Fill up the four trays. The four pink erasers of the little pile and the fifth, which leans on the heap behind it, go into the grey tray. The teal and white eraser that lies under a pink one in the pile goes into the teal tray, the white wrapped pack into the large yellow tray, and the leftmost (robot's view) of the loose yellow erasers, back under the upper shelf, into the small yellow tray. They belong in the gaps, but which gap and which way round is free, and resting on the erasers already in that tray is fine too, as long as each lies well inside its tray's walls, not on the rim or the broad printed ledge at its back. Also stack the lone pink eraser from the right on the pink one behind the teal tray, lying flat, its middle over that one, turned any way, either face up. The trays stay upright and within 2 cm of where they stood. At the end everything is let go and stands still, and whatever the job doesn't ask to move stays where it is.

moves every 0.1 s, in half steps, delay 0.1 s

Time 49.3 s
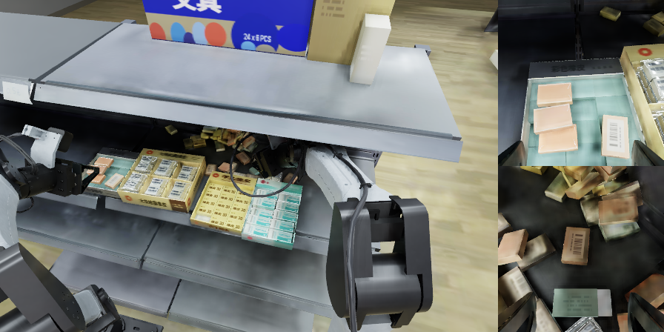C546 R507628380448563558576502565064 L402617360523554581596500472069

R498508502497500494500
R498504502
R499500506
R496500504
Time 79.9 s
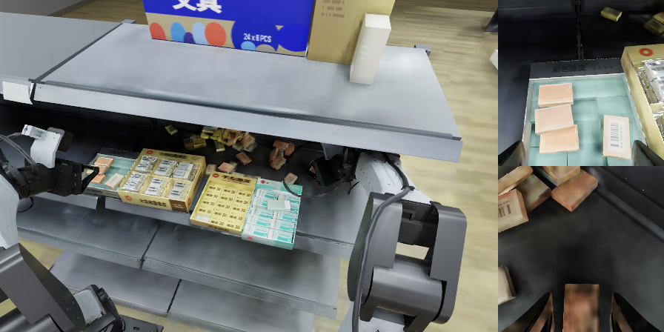C546 R544636378465569563587499549041 L402617360523554581596501472069

R500524504494502499500
R500524504494502499500
R500524504494502501500
R500524504494502501500
R498522504494502501500
R498514504
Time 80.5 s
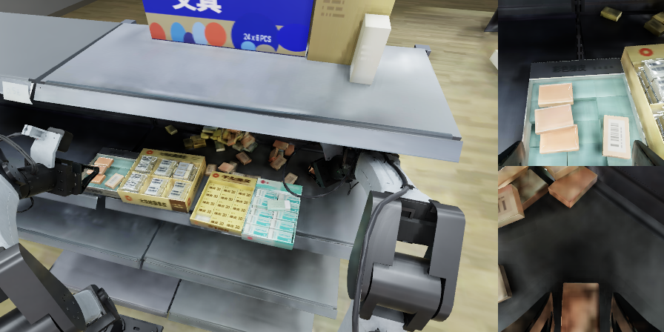C546 R544638378466571562587499549041 L402617360523554581596501472069

R498506502
R500498502
hold
R500496502
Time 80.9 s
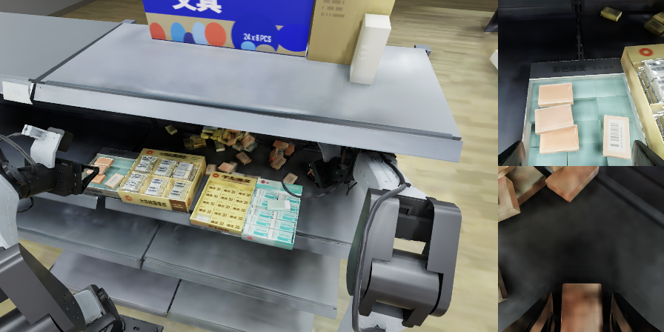C546 R544639378466572561588500548041 L402617360523554581596501472069

hold
hold
hold
hold
hold
R502496502
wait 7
R500500500500500500469
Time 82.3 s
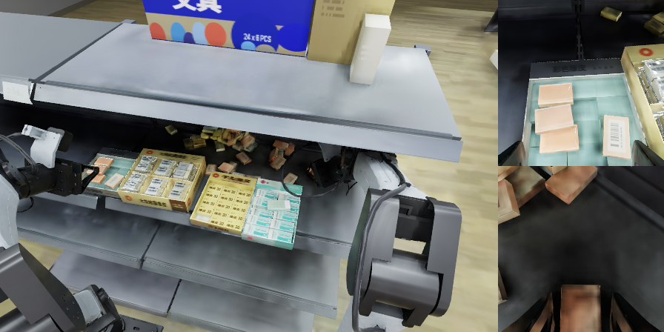C546 R544639378466571561588500548041 L402617360523554581596501472069

R500502500500498500469
R500500500500500500484
R500500500500500500485
R500502500500500500485
R500502500500500500485
R496480496502504500490
R491458493506508501490
R487448495511530505490
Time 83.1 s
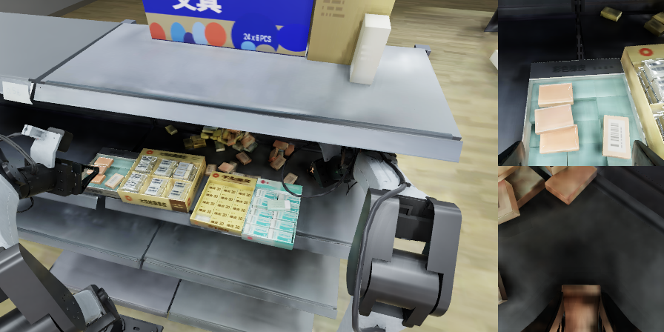C546 R544639378466571561588500548025 L402617360523554581596501472069

R482436498515550506490
R472456481504572504490
R476480466490590501490
R476500464482596500490
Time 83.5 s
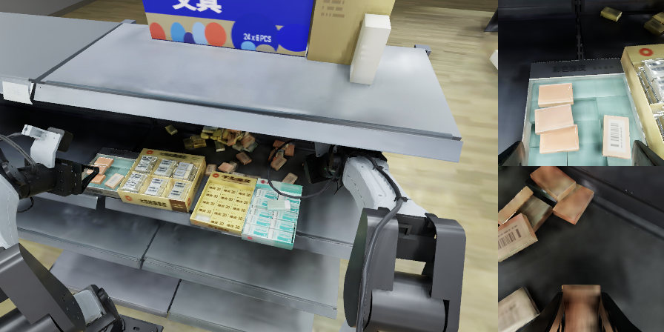C546 R538633377479570569596500529025 L402617360523554581596501472069

R480512466480598498490
R484520463476584499490
R488516465474572499490
R496514484478544500490
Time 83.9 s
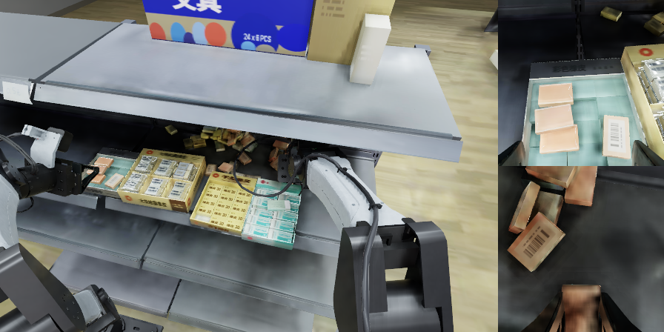C546 R529634373503577564600502494025 L402617360523554581596501472069

R496520496482522500490
R503518494486510499490
R503512492492506497490
R505502489496504496490
